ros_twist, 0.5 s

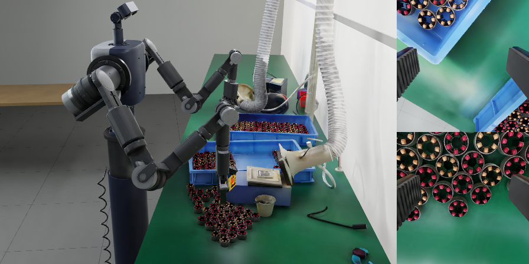R 462 -393 108, 0 -2 -100, 18 -98 2, 74. L 452 417 159, -8 2 -100, 63 -78 -7, 73. Camera 522 -1776 869, -10 93 -34, 99 10 0

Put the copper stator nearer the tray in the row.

right_twist: {linear: {x: -0.036, y: 0.229, z: -0.060}, angular: {x: 0.00, y: -0.07, z: 1.31}}
right_gripper: {position: 0.074}
left_twist: {linear: {x: 0.000, y: 0.000, z: 0.000}, angular: {x: 0.00, y: 0.00, z: 0.00}}
left_gripper: {position: 0.073}
